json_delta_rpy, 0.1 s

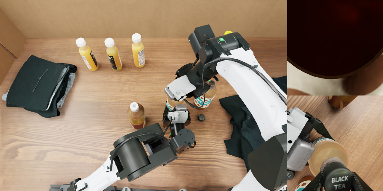R 341 -74 199, 1 38 -92, 76 60 25, 32. L 352 -66 66, 100 9 -4, 9 -100 -2, 56. Camera 49 8 752, 44 7 -89, 4 -100 -6

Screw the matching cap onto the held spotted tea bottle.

{"right": {"position": {"x": 0.0, "y": 0.1, "z": -1.6}, "grip": 0.23}, "left": {"position": {"x": -1.2, "y": -0.7, "z": 0.1}, "rotation": {"roll": -0.4, "pitch": -0.2, "yaw": 0.3}, "grip": 0.47}}
